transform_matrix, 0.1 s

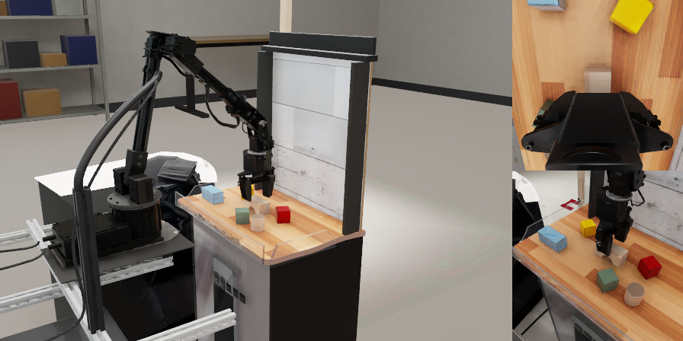R 297 15 45, -1 0 -100, 100 0 -1, 49. Camera -335 -896 445, 54 79 -30, 82 -57 0
matrix: 0.002 1.000 -0.008 0.297 1.000 -0.002 -0.004 0.015 -0.004 -0.008 -1.000 0.045; gripper: 0.049

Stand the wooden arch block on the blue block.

matrix: 0.001 1.000 -0.018 0.298 1.000 -0.001 -0.008 0.014 -0.008 -0.018 -1.000 0.035
